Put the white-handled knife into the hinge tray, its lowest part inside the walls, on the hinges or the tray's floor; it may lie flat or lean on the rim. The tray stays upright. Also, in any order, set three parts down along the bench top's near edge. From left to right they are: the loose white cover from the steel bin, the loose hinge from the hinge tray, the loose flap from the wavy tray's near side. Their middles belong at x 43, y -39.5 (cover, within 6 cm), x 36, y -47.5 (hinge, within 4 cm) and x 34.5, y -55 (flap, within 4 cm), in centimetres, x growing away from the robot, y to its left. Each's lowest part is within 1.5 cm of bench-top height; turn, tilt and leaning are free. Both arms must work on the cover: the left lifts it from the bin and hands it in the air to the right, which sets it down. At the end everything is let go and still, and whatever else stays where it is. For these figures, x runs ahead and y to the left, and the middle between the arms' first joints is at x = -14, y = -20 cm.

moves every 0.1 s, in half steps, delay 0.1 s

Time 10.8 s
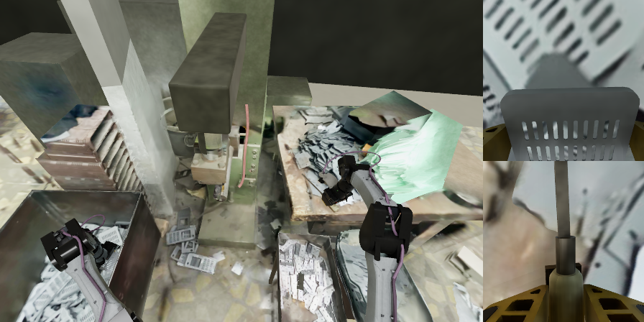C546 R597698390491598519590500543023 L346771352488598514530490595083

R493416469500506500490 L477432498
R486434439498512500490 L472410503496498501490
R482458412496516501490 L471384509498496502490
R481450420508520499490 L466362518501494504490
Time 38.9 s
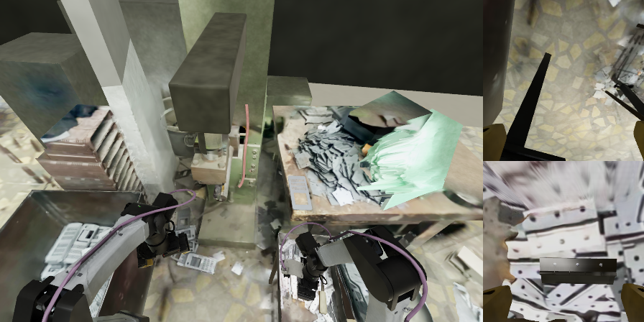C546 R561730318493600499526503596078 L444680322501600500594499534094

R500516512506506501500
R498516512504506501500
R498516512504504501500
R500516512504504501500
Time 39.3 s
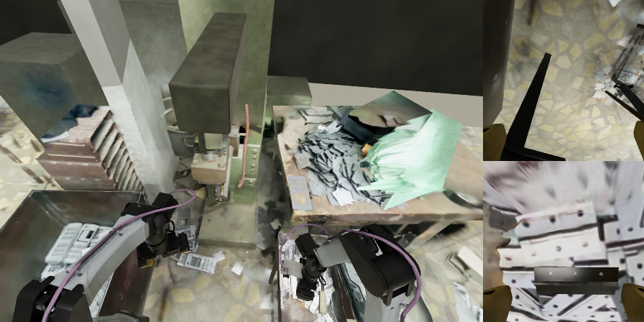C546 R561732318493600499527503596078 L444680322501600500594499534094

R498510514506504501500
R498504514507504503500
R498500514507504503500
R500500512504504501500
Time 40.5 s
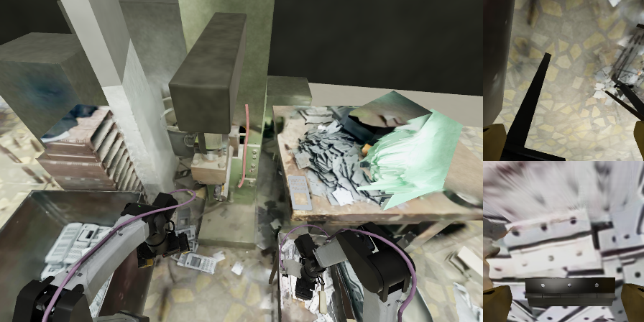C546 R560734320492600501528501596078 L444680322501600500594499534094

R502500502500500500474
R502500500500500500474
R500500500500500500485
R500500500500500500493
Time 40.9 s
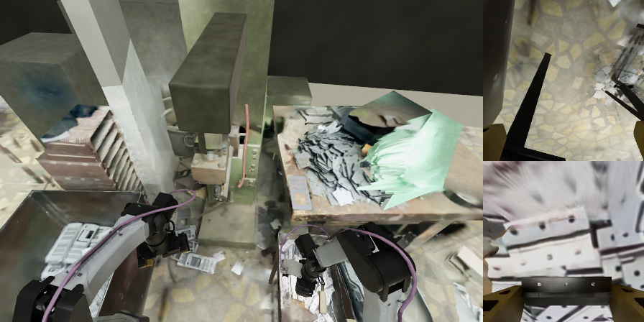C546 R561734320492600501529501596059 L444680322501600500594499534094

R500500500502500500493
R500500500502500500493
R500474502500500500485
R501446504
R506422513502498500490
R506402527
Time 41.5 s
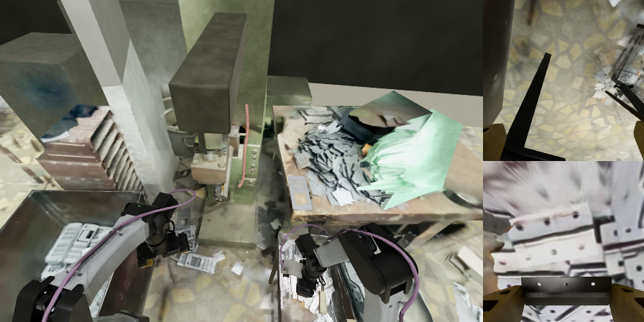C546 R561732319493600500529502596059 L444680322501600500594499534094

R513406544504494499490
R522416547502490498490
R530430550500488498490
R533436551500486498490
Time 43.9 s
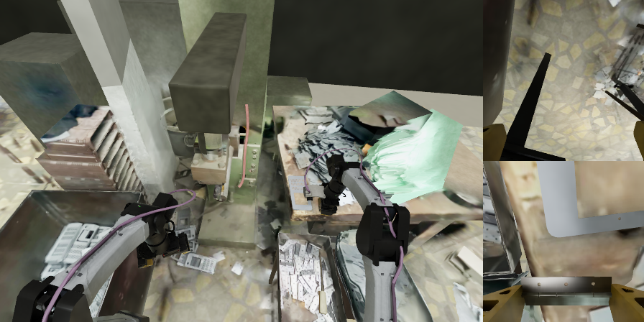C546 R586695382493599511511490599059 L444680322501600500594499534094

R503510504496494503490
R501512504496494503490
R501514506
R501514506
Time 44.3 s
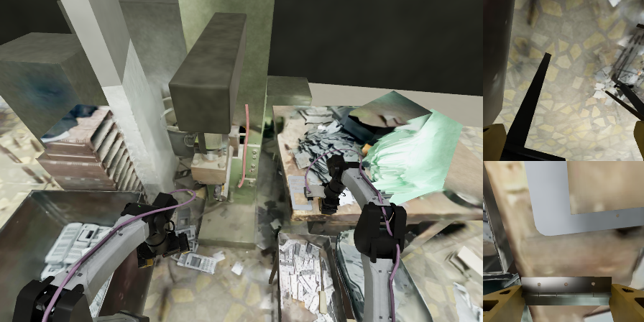C546 R587697384492599510509491599059 L444680322501600500594499534094

R501512506
R502508510
R502506510
R501502506
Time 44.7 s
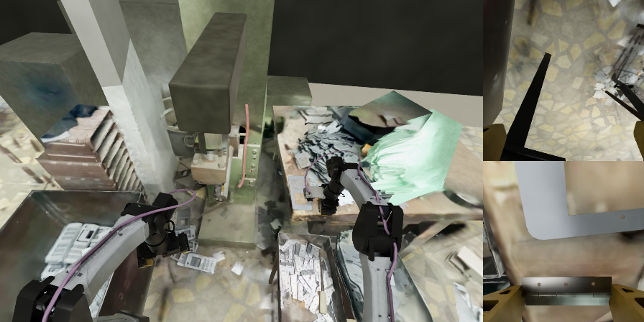C546 R587700384492599509509492599059 L444680322501600500594499534094

R499498504
R499494504
R499494504
R498496502
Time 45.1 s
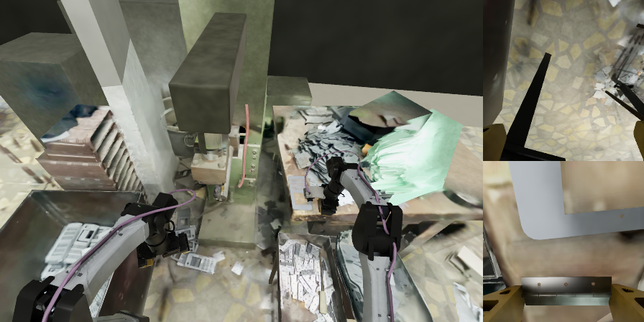C546 R588701385492599509509492599059 L444680322501600500594499534094

R498496500
hold
hold
hold
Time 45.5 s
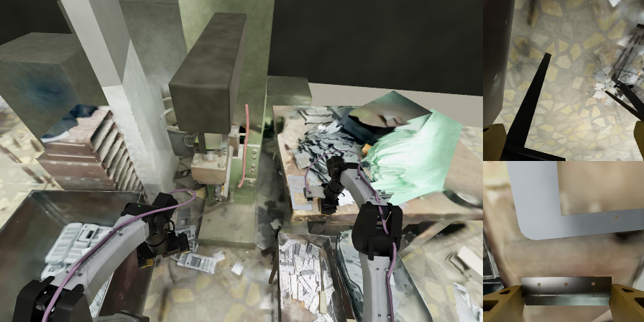C546 R587700385492599509508491599059 L444680322501600500594499534094

hold
hold
hold
hold
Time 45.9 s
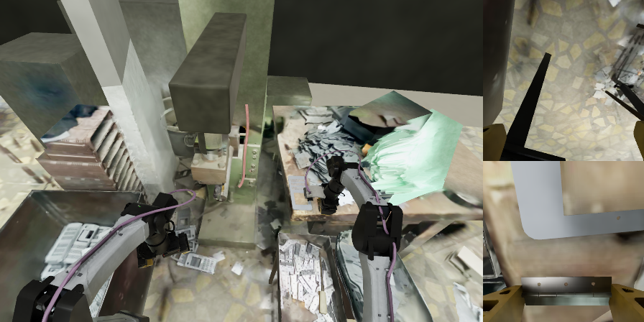C546 R587700385491599509508492599059 L444680322501600500594499534094

hold
R500500500502500500514
R500500502502500500511
R500500502502500500508
hold
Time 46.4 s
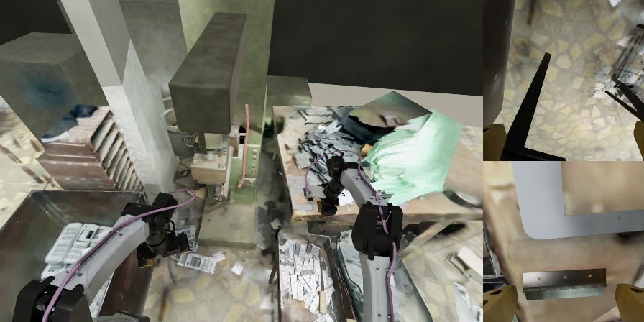C546 R587700385491599509508492599070 L444680322501600500594499534094

hold
hold
R500472500
R500444500
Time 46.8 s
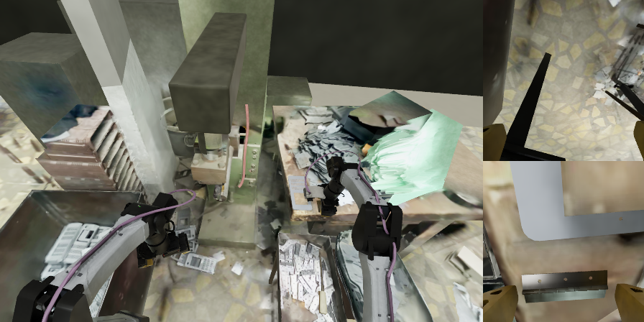C546 R587701385491599509508492599070 L444680322501600500594499534094

R505418493502504500500
R508404487500510500500
R522428458496526501500
R530444438496540501500
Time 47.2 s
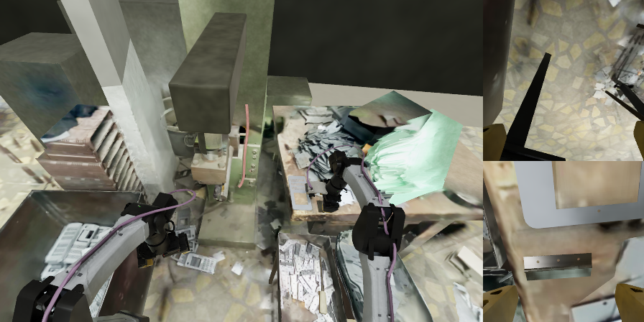C546 R588693385491599510509491599070 L444680322501600500594499534094

R538464425498552502500
R543468440506556499500
R544474456512558498500
R543480465514558498500
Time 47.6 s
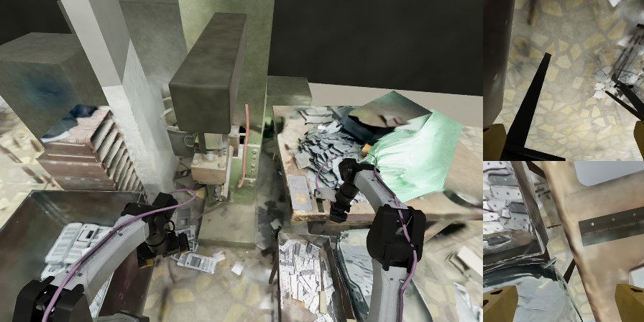C546 R593692371491600504531499595070 L444680322501600500594499534094

R545484462512560496500
R546484460512560496500
R548482462512560496500
R548482460511560494500
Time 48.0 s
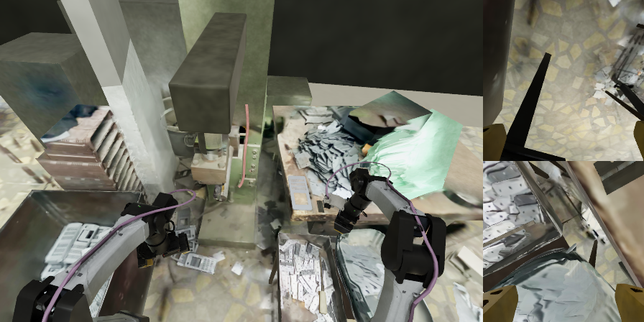C546 R599694362492600505553500585070 L444680322501600500594499534094

R548484460509560494518
R548486456509558494518
R549488455509558494510
R549490454507558493500
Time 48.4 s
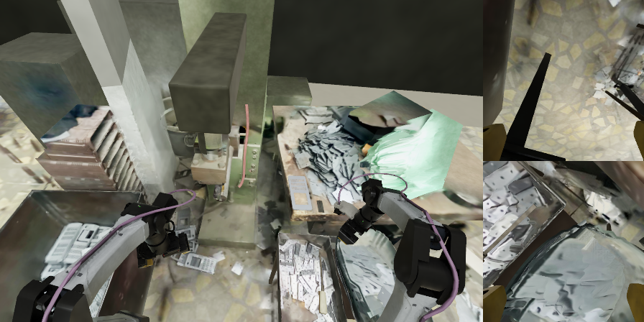C546 R606695351493600507577501563087 L444680322501600500594499534094

R549490455507560493500
R549490455507558493500
R549492454507558493500
R551494451507558493500
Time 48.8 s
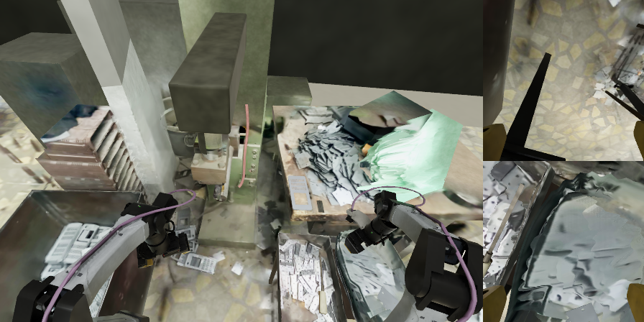C546 R611697342495600507591502542087 L444680322501600500594499534094

R549498454507558493500
R549500454505558493500
R549504455505558493500
R549508455505558491500
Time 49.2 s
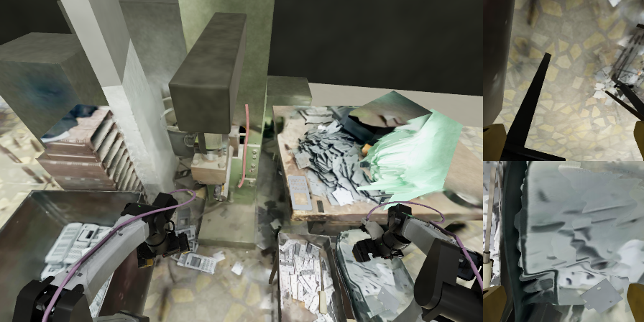C546 R619700331496600507599503512087 L444680322501600500594499534094

R548512456505558491500
R548514458505556491500
R550516461505556491500
R550518461505556491500
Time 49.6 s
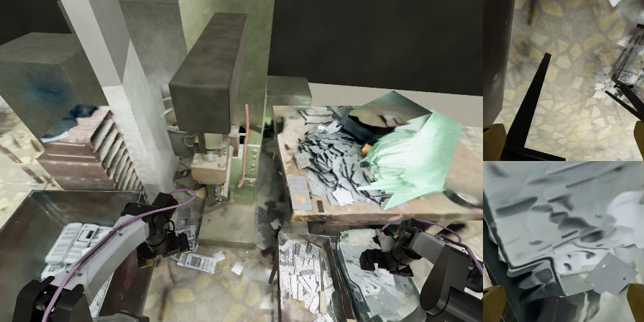C546 R624705321497600505599504483087 L444680322501600500594499534094

R550522461504558489500
R548526462502556489500
R545528466502554489500
R544526473502548489500
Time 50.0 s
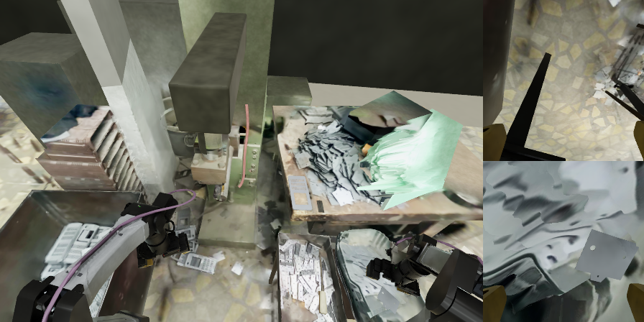C546 R629710312498600505590504457087 L444680322501600500594499534094

R539526477501540492500
R528518487499528492500
R524516488499524494500
R520514489499520494500
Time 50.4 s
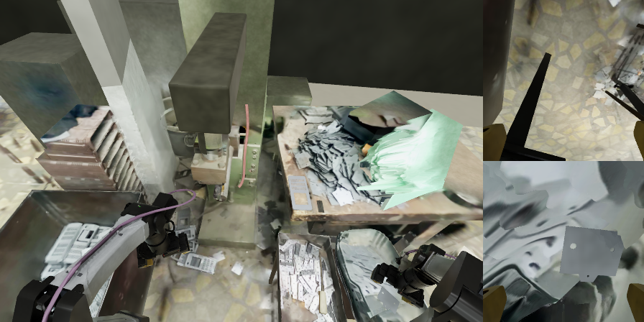C546 R633714309500600506581504441087 L444680322501600500594499534094

R522516484497520494500
R518516485497518494500
R518514487497518494500
R518514487497516494500
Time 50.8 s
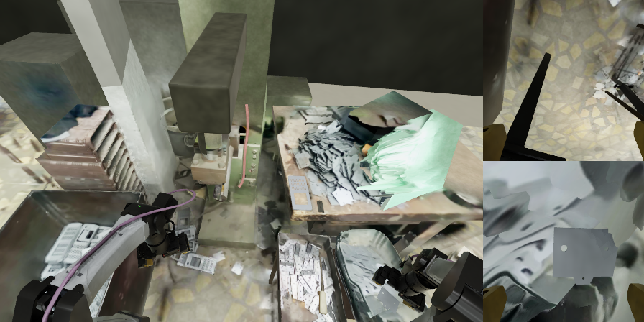C546 R634716307501600507575504435087 L444680322501600500594499534094

R520514487497516494500
R516510487497514494500
R513506492495510495500
R511504494495506495500
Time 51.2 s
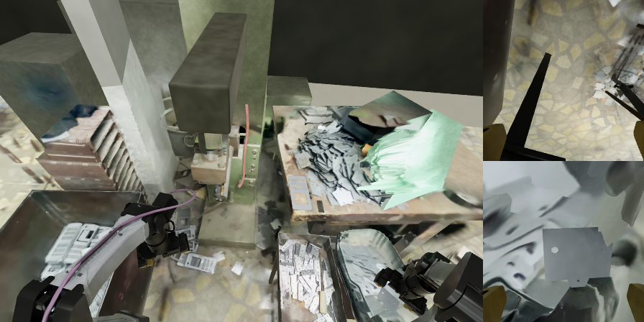C546 R635718305501600507571504430087 L444680322501600500594499534094

R512502496497504494500
R512502498497504494500
R512500498497504494500
R510500496497504494500
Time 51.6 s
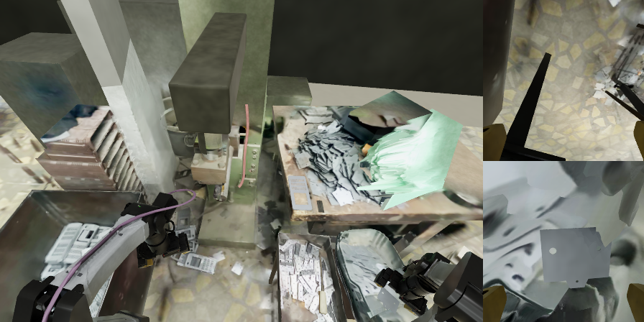C546 R636718305501600506570503429087 L444680322501600500594499534094

R508500499
R504500499
hold
hold
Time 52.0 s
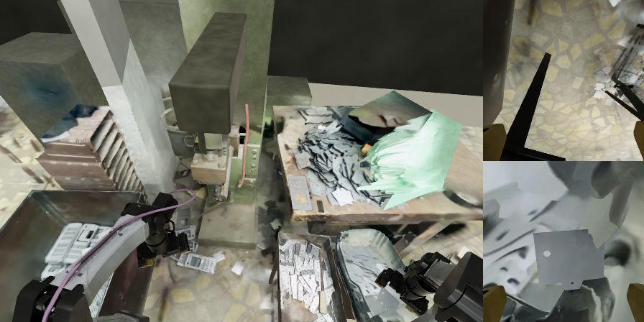C546 R637718305504600505569501428087 L444680322501600500594499534094

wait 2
R502506498505496505500
R503510495508496509500
R505516495512494512500
R504516497515492516500
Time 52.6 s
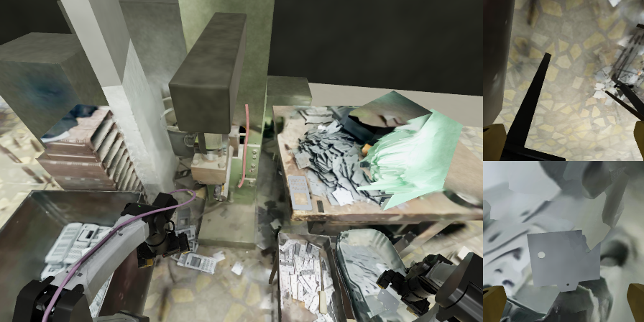C546 R638719303502600505569502427087 L444680322501600500594499534094

R503514504516488514500
R501510508516488512500
R502504514515490508500
R503502516513492504500
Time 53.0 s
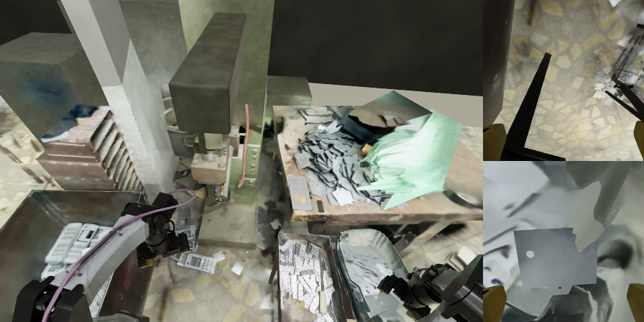C546 R638722301496600509569509429087 L444680322501600500594499534094

R503500518511492502500
R503500516509494503500
R500504514509496503500
R500508514507496503500
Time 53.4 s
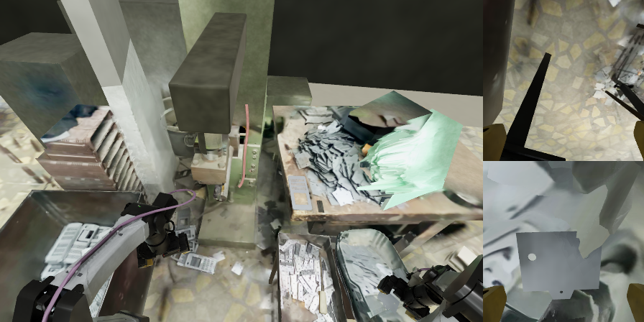C546 R638723302495599511570511430087 L444680322501600500594499534094

R501516516506496501500
R501520516506496501500
R501520516506496501500
R500512514506498501500
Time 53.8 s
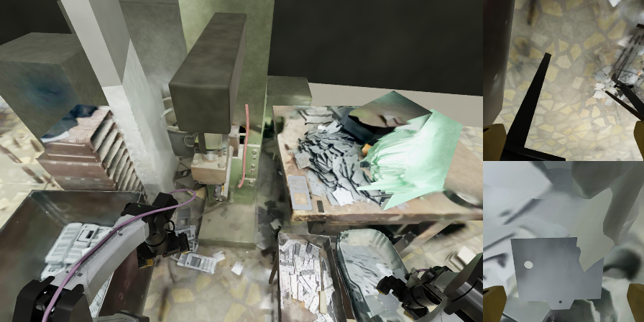C546 R638726302494599511570512430087 L444680322501600500594499534094

R498512514506498501500
R498512514506498501500
R494512513507496503500
R492512511505496503500
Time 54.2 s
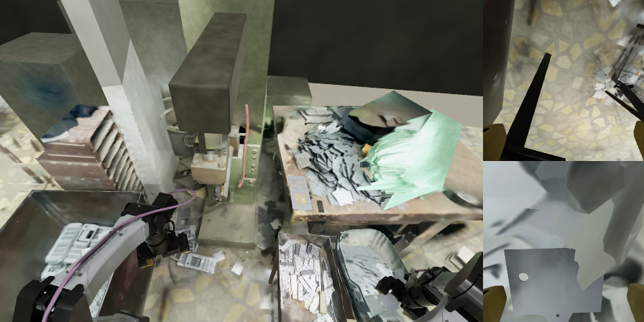C546 R639728303495599512570511430087 L444680322501600500594499534094

R492514511505496503500
R492512511505498503500
R492508511505498503500
R492502511507498503500
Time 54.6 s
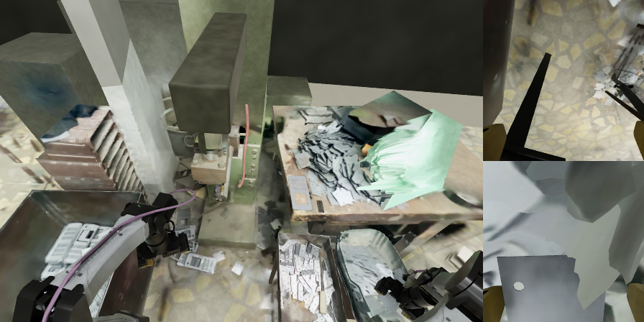C546 R639730303495599512571512430087 L444680322501600500594499534094

R491500510505496503500
R489500510505496503500
R489500508505498503500
R491500506
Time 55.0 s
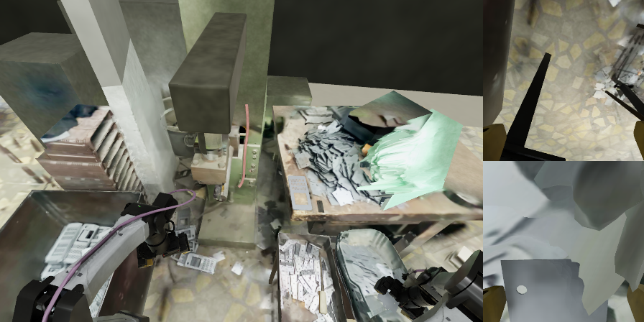C546 R639730304495599513571513431087 L444680322501600500594499534094

R494500501
hold
hold
hold
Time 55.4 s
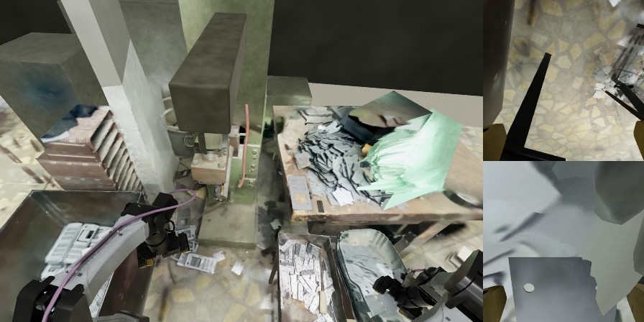C546 R638731304494599514571514431087 L444680322501600500594499534094

R502498500500500500476
R502498500500500500476
R502498500500500500487
R504500497498500498494
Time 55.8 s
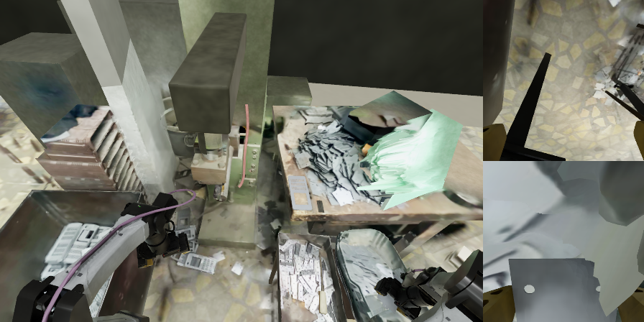C546 R638731304493599515571515431070 L444680322501600500594499534094

R504500497498500498494
R504500497498500498494
R495480495498500498486
R484460490
R476438492498496498490
R473420498499492496490
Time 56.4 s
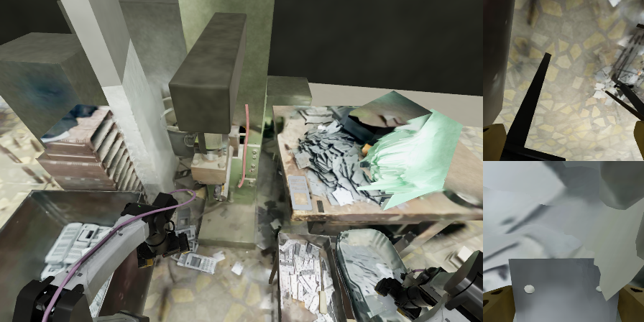C546 R637728304493599514571515431069 L444680322501600500594499534094

R474416512499488496490
R468418517498484498490
R465430534496482501490
R470436552498482498490
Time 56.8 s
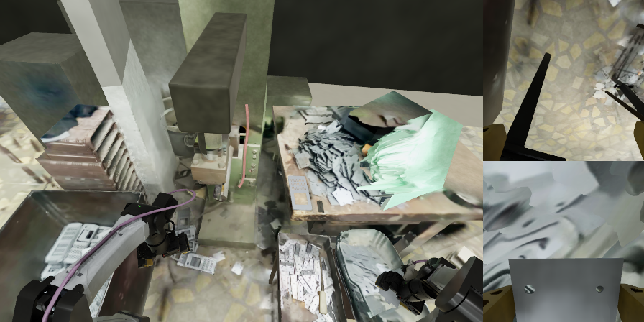C546 R633716307495599515576513437069 L444680322501600500594499534094

R474446567499482496490
R475454571501486494490
R478456575501488494490
R480458576501488494490
